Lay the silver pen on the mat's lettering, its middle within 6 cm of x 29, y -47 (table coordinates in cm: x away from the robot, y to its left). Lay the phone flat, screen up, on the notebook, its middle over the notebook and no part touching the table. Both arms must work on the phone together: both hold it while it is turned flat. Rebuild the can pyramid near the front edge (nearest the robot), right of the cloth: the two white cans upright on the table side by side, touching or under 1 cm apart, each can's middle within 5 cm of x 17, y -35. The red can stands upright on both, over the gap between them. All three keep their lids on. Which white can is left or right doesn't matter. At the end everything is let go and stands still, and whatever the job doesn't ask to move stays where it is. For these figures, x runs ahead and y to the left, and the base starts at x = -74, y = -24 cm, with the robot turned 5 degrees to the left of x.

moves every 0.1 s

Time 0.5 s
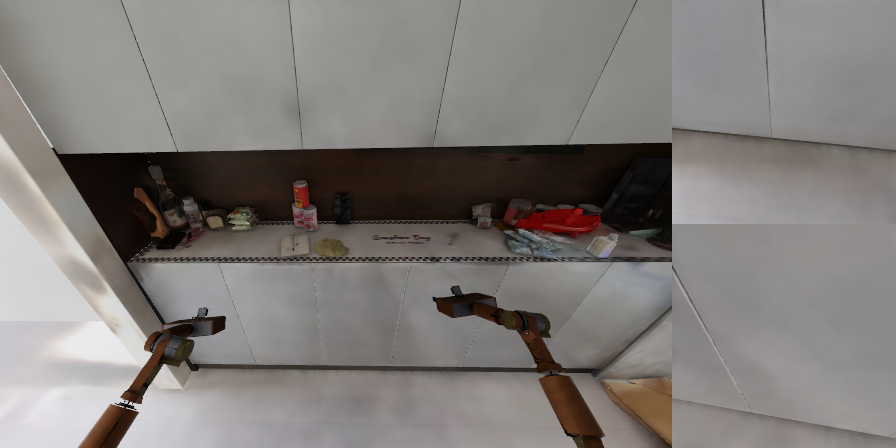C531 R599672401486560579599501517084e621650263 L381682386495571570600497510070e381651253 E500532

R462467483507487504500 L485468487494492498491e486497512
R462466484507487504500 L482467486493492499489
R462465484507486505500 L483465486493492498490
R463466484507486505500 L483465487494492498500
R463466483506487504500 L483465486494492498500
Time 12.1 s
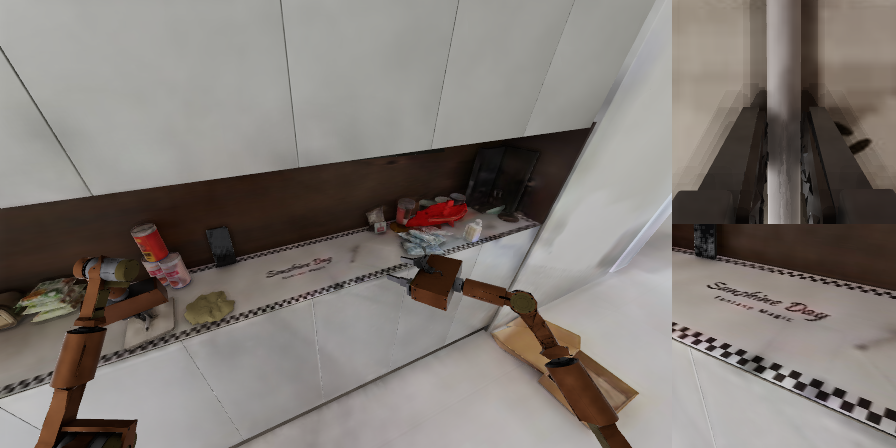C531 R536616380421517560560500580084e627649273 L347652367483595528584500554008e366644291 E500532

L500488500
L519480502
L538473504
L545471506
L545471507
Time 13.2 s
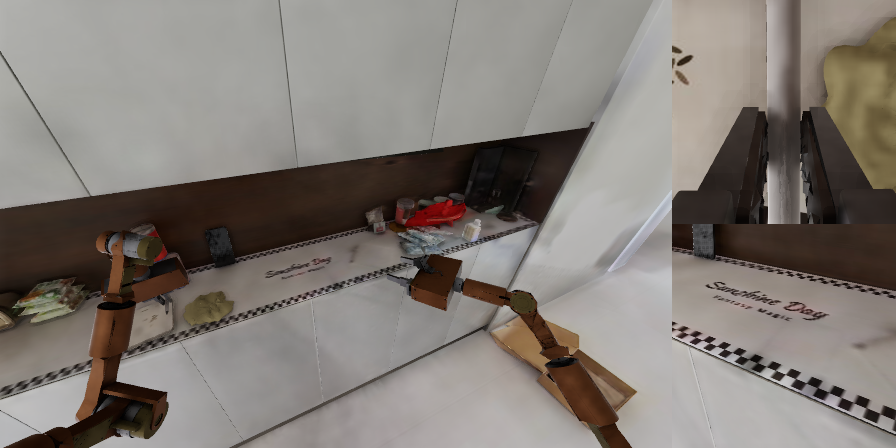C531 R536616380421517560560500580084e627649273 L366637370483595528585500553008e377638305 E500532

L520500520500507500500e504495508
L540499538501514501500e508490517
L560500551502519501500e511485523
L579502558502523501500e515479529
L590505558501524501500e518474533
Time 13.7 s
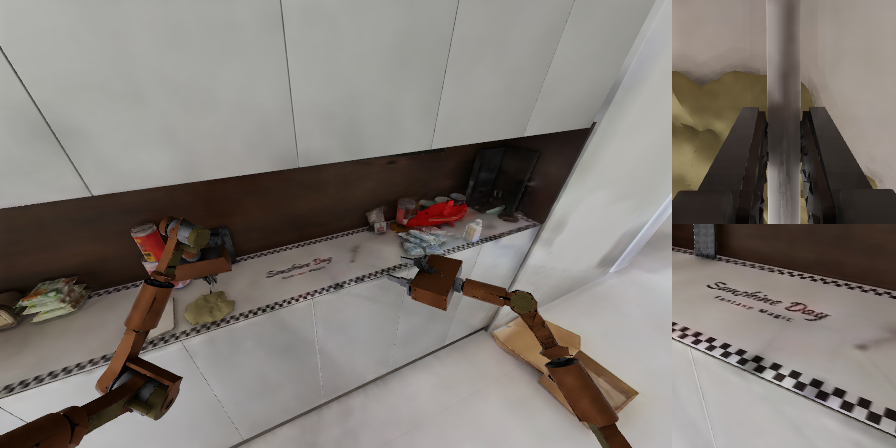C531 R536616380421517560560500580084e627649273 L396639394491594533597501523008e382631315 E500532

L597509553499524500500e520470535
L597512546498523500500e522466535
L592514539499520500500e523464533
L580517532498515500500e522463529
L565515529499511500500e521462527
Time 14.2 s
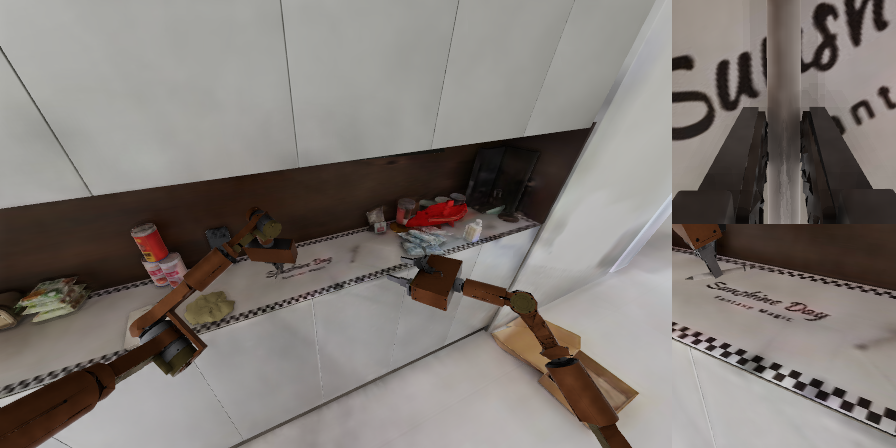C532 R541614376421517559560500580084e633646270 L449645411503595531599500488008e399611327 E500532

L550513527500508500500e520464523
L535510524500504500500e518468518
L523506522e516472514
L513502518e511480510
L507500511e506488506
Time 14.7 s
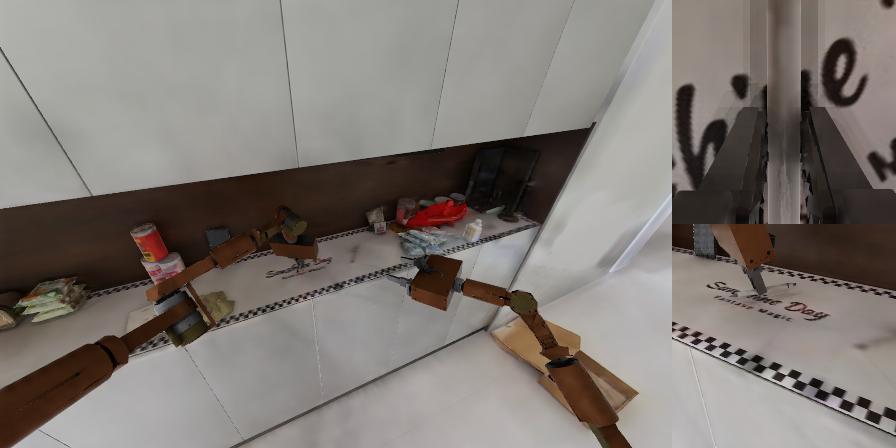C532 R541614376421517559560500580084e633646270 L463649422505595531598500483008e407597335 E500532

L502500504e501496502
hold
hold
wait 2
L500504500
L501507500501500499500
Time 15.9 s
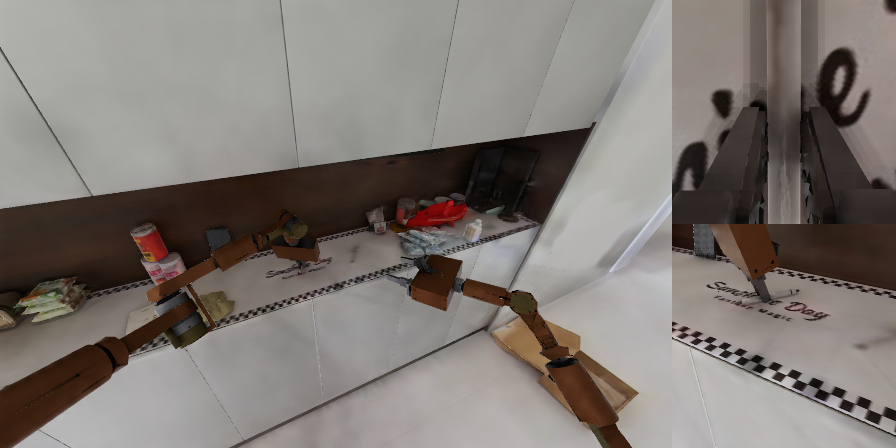C532 R541614376421517559560500580084e633646270 L464652423506595532598499483015e407597335 E500532

L500500500500500500520
L500500500500500500505
hold
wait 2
L500492500
L500485500
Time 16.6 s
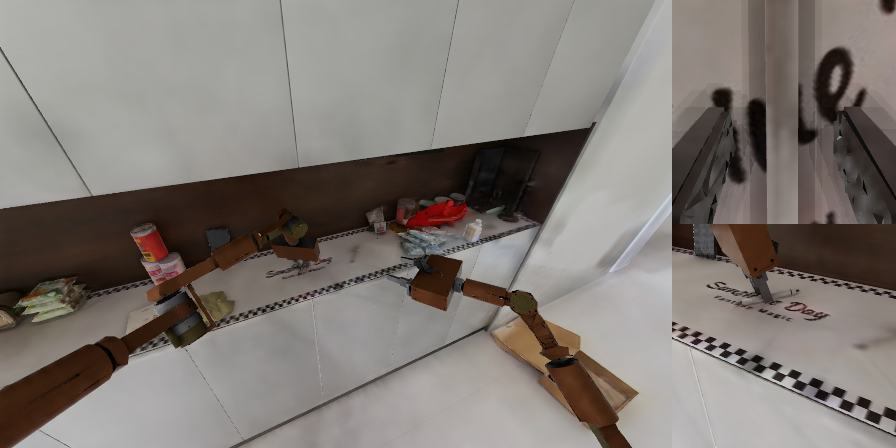C532 R541614376421517559560500580084e633646270 L464651423506595532598500482028e406598334 E500532

L494484491505498500500
L488485483510495500500
L485486478512494500540
L481488476513494500540
L487492484508497500535
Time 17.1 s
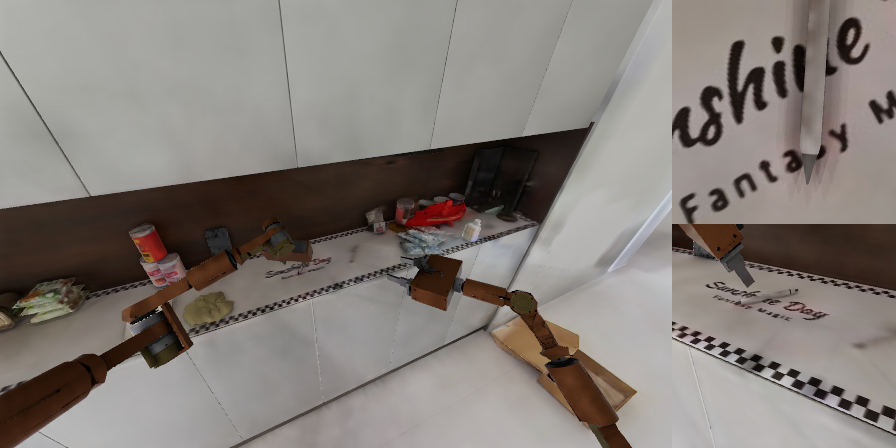C531 R536616380421517560560500580084e627649273 L453645418503587549600501491074e387610334 E500532

L487492484508496500515
L484485479512494500500
L489490484509496500500
L488491483509496500500
L485485478512495500500
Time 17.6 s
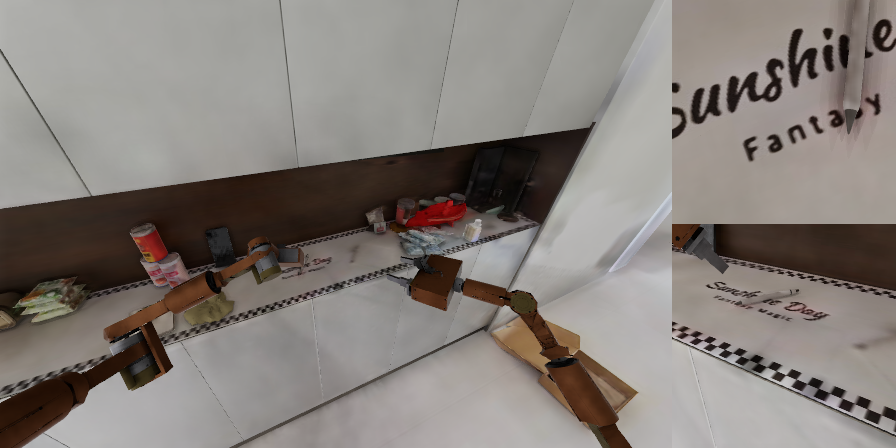C532 R541614376421517559560500580084e633646270 L452635405499577564600502500083e385613324 E500532

L489491484508496500500
L488491484508496500500
L486487480511495500500
L489490484509496500500
L491493487506497500500
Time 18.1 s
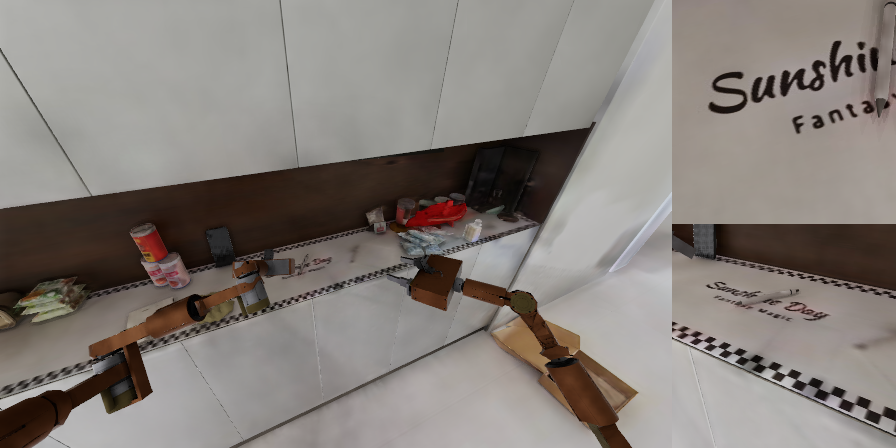C532 R541614376421517559560500580084e633646270 L445629395493564577600501509083e378619317 E500532

L492493488506497500500
L493494490506497500500
L494495491504498500500
L495496493503499500500
L497498496
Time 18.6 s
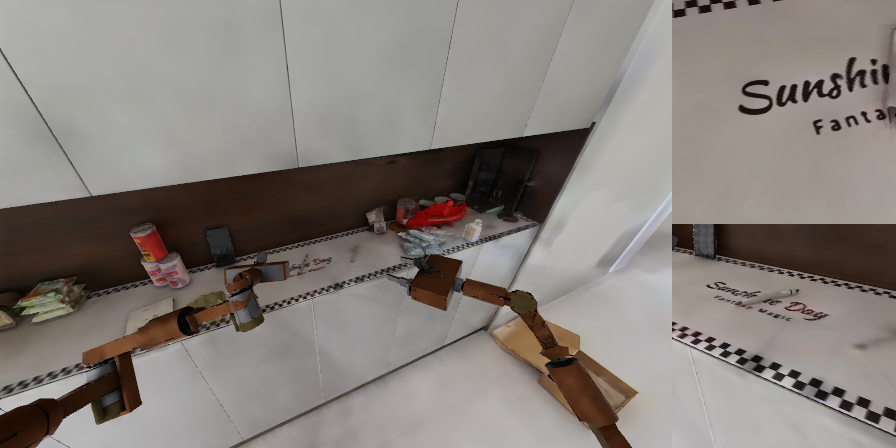C532 R541614376421517559560500580084e633646270 L442626391489557581599500513083e376621314 E500532

L498498497502499500500
L497497497
L497498497502499500500
L498498497
L498499496502499500500
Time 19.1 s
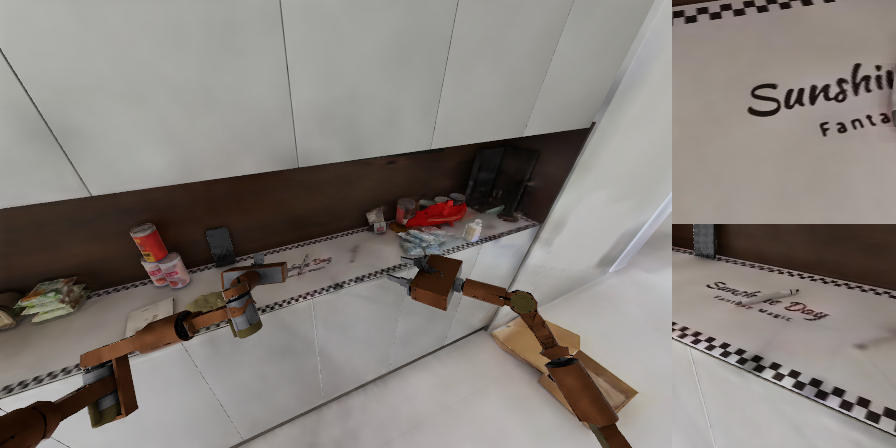C532 R541614376421517559560500580084e633646270 L441624389488554583599500514083e376622313 E500532

L497498496
L498499498
Le503504497
Le503504497
hold
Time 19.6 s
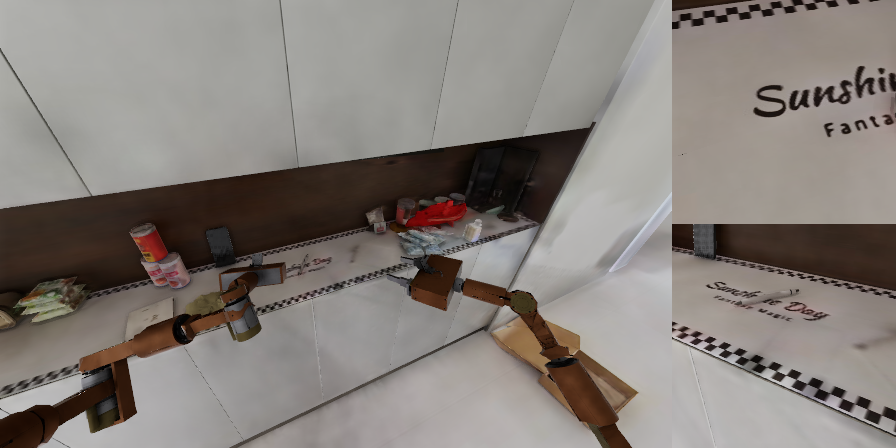C532 R541614376421517559560500580084e633646270 L440624388488553584599499515083e375623312 E500532

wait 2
B503505505
B506509510
B508513514
B510516514
B510517517
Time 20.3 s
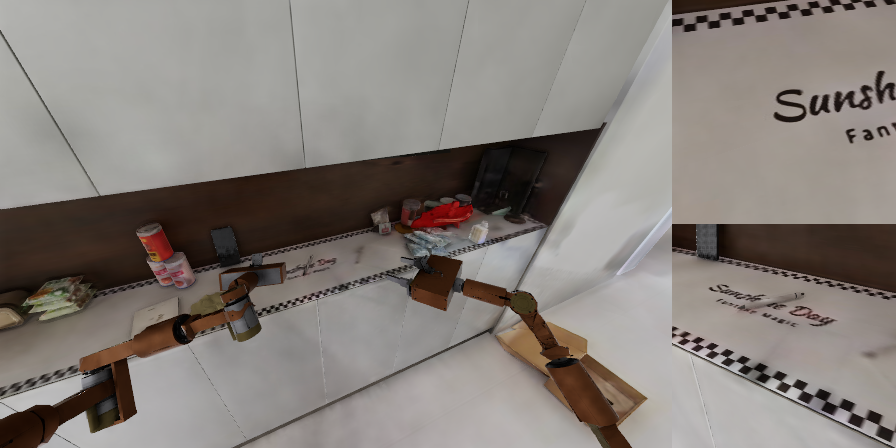C531 R537614372421517559560500580084e629646267 L436623384487553584599499515083e372623307 E500532

B510517518
B510516518
B510516518
B510516518
B510517518
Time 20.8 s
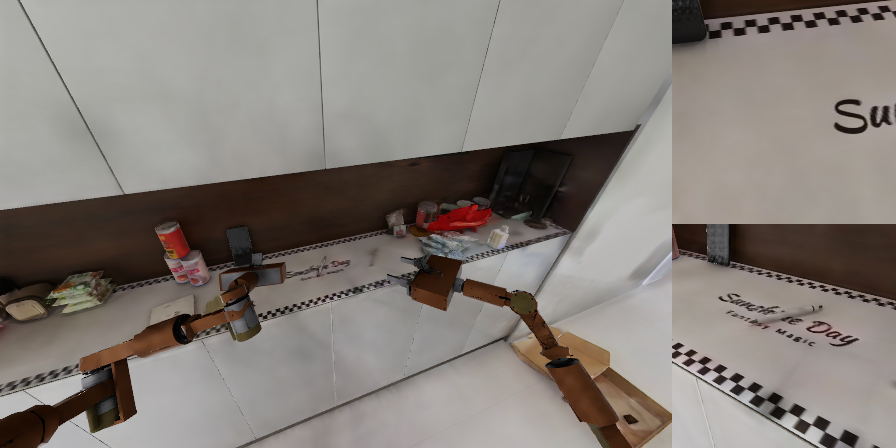C531 R538615376422517560561500580084e629648269 L438625389488553584599499514083e372624313 E500532

B510517519
B510517519
B510516519
B510516518
B510516518
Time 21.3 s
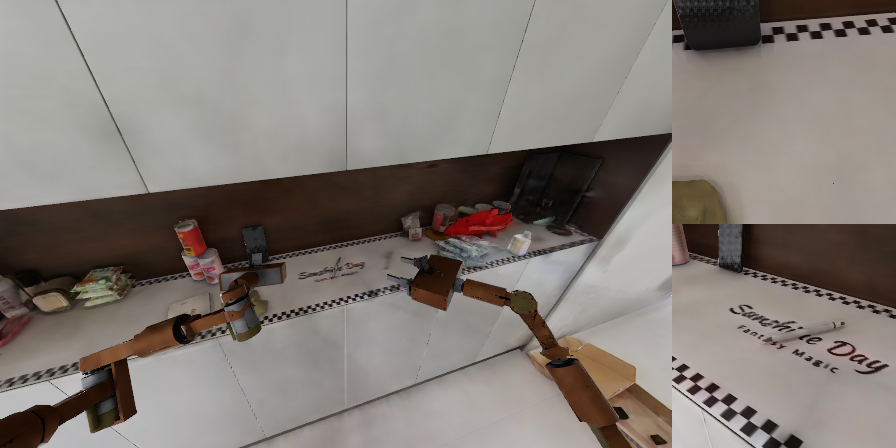C532 R538617375421517559560500580084e629650269 L437627388488553584599499515083e372626311 E500532

B510516518
B510517518
B510517518
B510517518
B510517518
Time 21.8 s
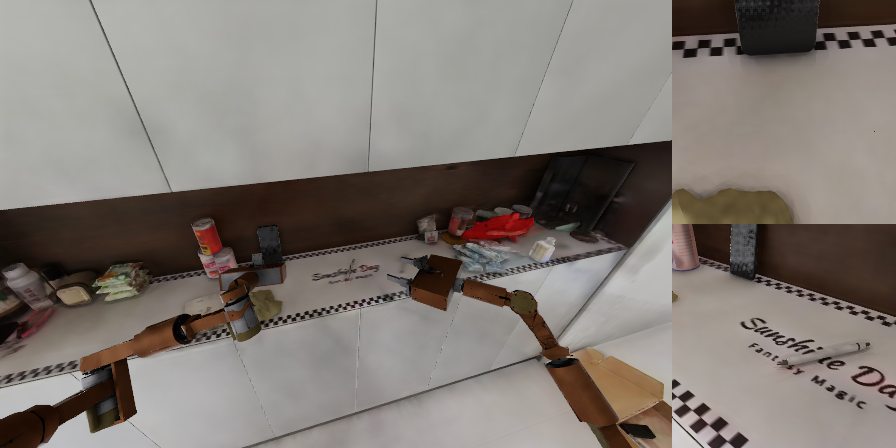C531 R538615377421517559560500580084e630647271 L437625389488553584599499515083e373624313 E500532

B510516518
B510516519
B510516519
B510516518
B510516518
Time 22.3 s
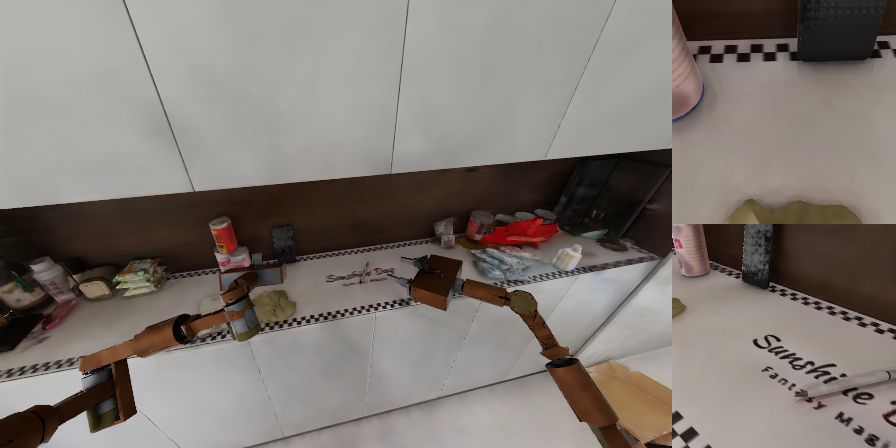C531 R542614378421517559560500580084e634647273 L441624390487553584599499515083e376623314 E500532

B510516518
B510516518
B510517518
B510517519
B511517519
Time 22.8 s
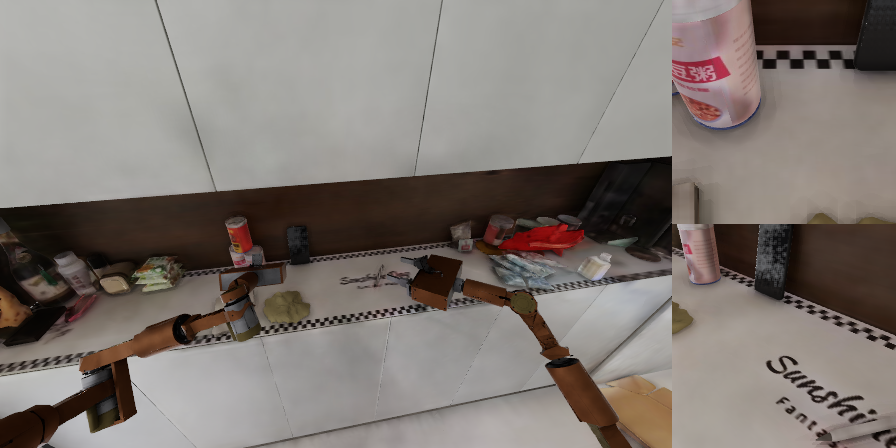C531 R541615378421517559560500580084e633648272 L440625390487553584599499515083e375625313 E500532

B511516519
B511516518
B510516518
B510516518
B510516518
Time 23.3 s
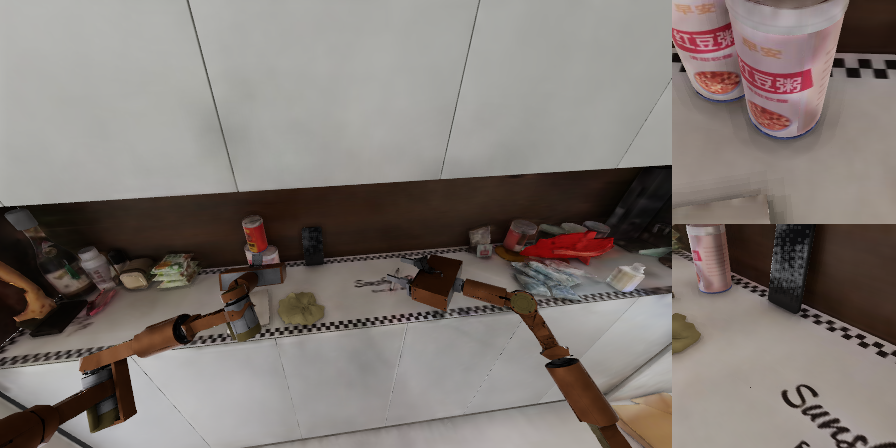C531 R538614377422517560561500579084e628647270 L437624391489553584599499513083e371624316 E500532

B510516518
B510516518
B510517518
B510517518
B510517518
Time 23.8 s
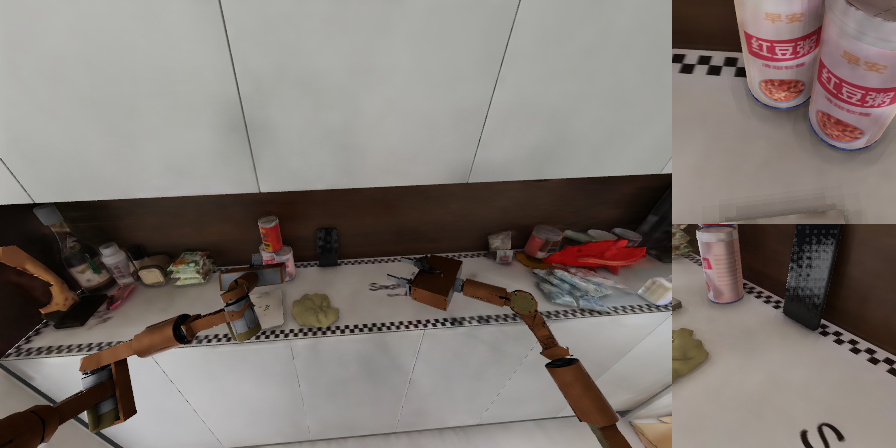C531 R536615379421517559560500580084e628648273 L435625391487553584599499515083e371625314 E500532

B510516518
B510516519
B508512514
B506507509
B503504505
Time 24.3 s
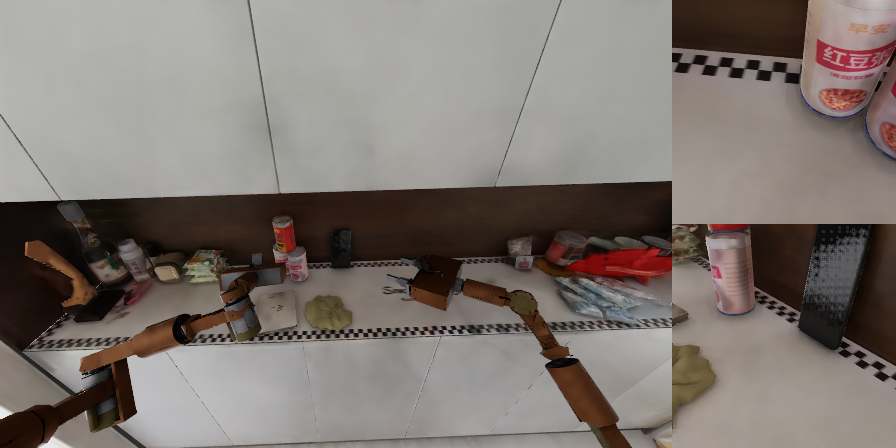C531 R539614378421517558559500580084e632646273 L438623389487553584599499516083e374623313 E500532

hold
hold
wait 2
R495501507e495500505
R478501524499502503500e479501518
R455501541498504505500e460499533
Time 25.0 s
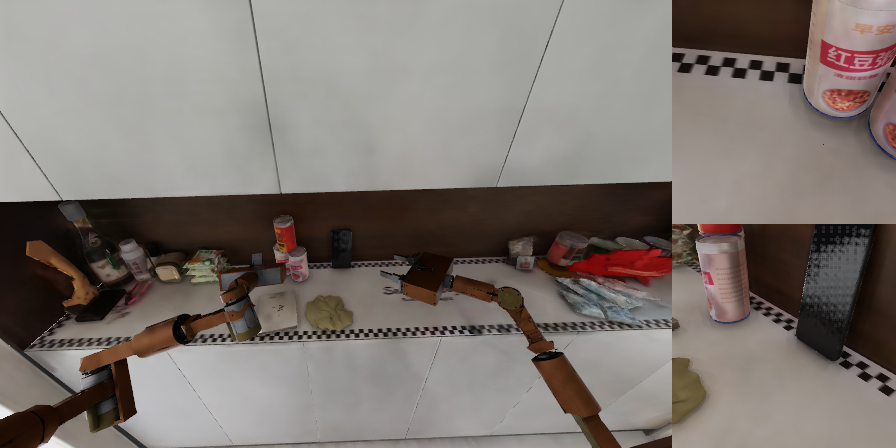C531 R533615385422516560561503579084e625645278 L439623389487553584599499515083e374623313 E500532

R431500550498503504500e444494546
R411495549498502503500e433486552
R398490541500501502500e428478551
R392483528503498499500e429472547
R401482516504498497500e437469538
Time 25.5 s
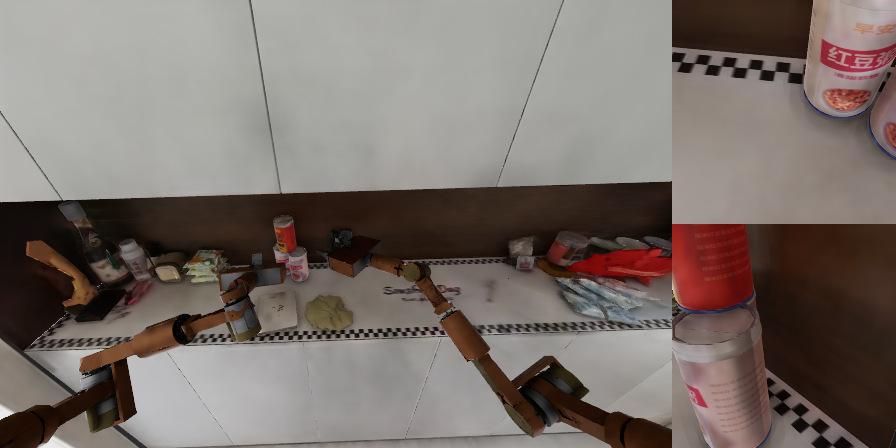C531 R484611405423515562563504578084e592637301 L438623389487553584599499516083e374623312 E500532

R421482506504498497500e451473527
R452489501503498498500e471483515
R481494500e489493505
R496499500
hold
